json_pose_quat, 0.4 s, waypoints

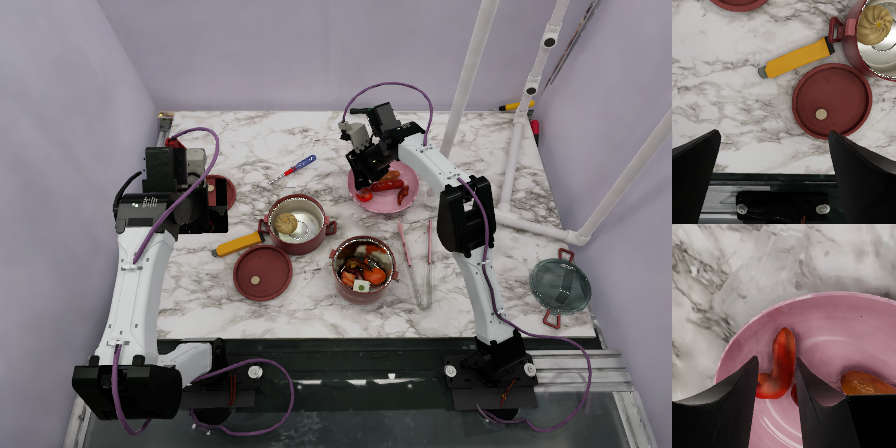R 489 -40 35, 22 48 -85, 73 -65 -18, 31. L 259 310 225, 57 1 -82, 2 -100 0, 86. Camera -169 51 972, 49 -2 -87, -1 -100 1
{"right": {"position": [0.489, -0.040, 0.035], "rotation": [0.186, -0.887, -0.372, -0.201], "gripper": 0.031}, "left": {"position": [0.259, 0.310, 0.225], "rotation": [0.004, -0.955, -0.008, -0.298], "gripper": 0.086}}

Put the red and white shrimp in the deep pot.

{"right": {"position": [0.490, -0.040, 0.023], "rotation": [0.186, -0.887, -0.371, -0.201], "gripper": 0.030}}
